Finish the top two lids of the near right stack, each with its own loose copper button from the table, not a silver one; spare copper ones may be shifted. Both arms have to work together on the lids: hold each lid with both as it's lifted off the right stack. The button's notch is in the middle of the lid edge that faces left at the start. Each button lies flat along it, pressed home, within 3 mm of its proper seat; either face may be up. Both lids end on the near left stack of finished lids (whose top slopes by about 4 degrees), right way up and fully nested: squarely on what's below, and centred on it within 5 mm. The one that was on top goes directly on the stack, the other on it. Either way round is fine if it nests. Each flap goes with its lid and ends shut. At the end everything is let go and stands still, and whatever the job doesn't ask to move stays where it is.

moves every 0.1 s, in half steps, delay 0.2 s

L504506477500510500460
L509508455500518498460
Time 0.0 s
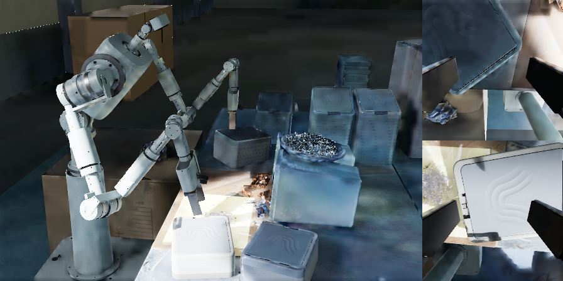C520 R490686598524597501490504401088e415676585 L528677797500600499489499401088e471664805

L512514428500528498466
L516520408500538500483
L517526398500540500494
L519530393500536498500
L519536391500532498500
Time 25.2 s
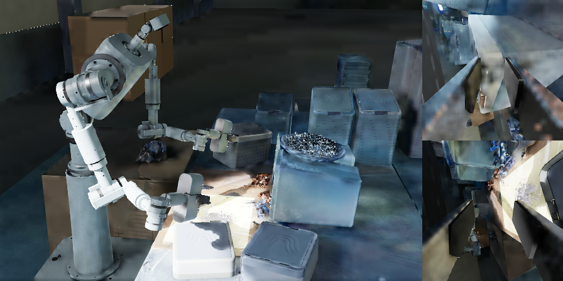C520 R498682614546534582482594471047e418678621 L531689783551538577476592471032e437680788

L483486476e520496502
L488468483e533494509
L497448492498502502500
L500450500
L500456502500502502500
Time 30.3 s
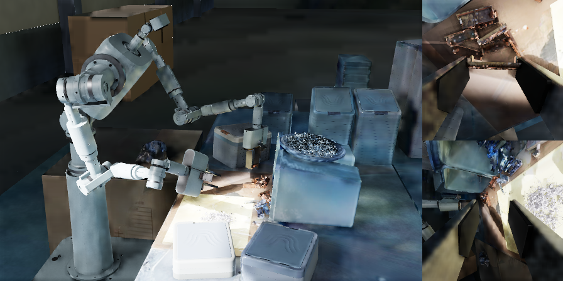C520 R506682644561551561475585454037e397674650 L547705733492599490443487419060e477655774

R513498605480514498500 L448462429486444518490
R515496605482514500500 L448462423486442518490
R517494605482516500500e454494501 L447464421484442518490e474522501
R517494605480516498500e473504489 L448466427484442518490e473528513
R515496599482512500500 L451466433486444518490
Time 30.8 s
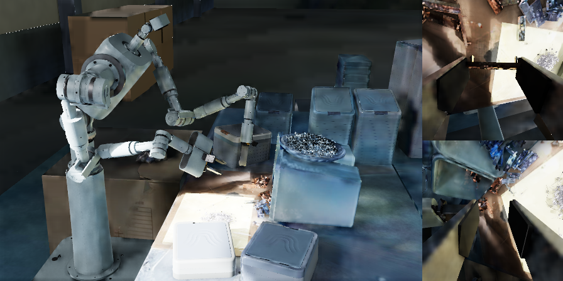C520 R512680671571559538466576445037e380666665 L533694712487594469501469405060e469656764

R516494593484512500500 L449468433488446517490
R513494567488510497500e527516487 L460476446489460513490e477520509
R509494547492504497500e528518483 L472484465493474509490e485516514
R507498523 L486494485498486504490
R503498508 L496500496
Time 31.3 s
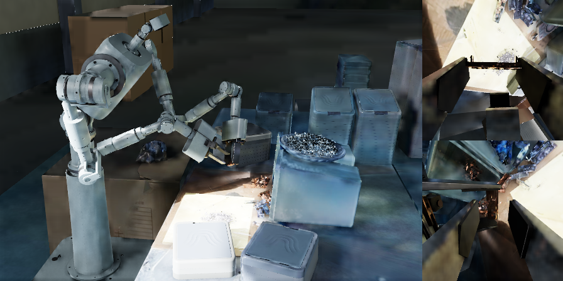C520 R516679693575564520459568439037e379667664 L521685695492588453549462421060e462662765

hold
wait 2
R510518499496496500500
R522538496494492503500
R526536497496494502500e548536441
R524526501e551538434
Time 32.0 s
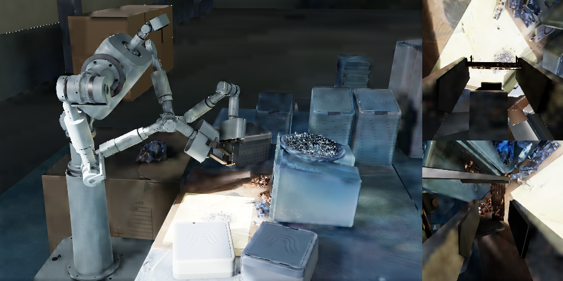C520 R518682694574564519460565436036e382669661 L520685694493588452552463423060e461663766

R516512498498500498472
R506502497498500498472
R500500500500500500489
R500500500500500500493
R500500500500500500493
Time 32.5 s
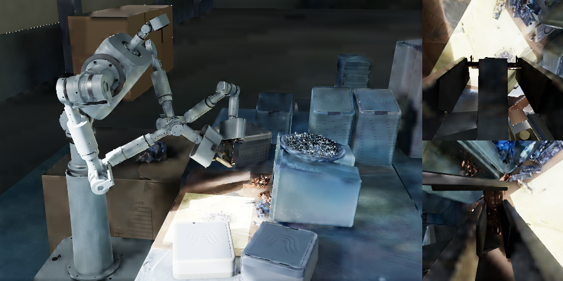C520 R522686694574565519461564434016e390675652 L520685694493588452552463423060e461663766

R500500502500500500493
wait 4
L500500500500500500514
L500500500500500500514
hold
hold
hold
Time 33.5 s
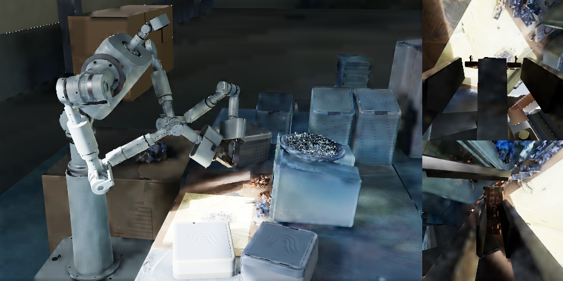C520 R522687694574565519461564435016e390675651 L520685694493588452552463423073e461663766

hold
R494522481498498502490 L501480512
R490542463496496504490 L502462522
R474536428490484515490e534534406 L492452517497514486471e531502545
R459522402482474524490e562536387 L479446512495528474471e533508567
R466508385478472522490 L466476502496536464488
R462508387478472524490 L458500480493544456500
